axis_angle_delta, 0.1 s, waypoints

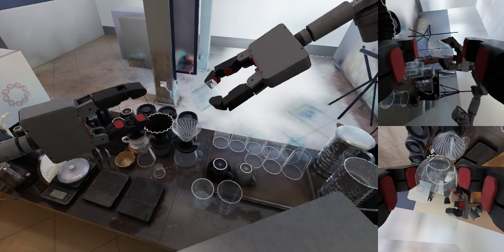R 625 -260 355, 29 71 -64, -96 23 -18, 54. L 632 -20 357, 28 -96 -1, -13 -5 99, 106. Base. Head -18 42. Camera 133 -18 702, 70 -23 -67, -31 -95 0

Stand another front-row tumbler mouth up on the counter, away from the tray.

right position: 2.7 5.2 0.1; rotation: 0.92 -0.20 -0.35 14.0; gripper: 4.3
left position: 3.5 -0.9 -0.3; rotation: -0.34 0.81 0.48 7.4
base: 0.0 0.0 0.0
head: 0.1 -0.1
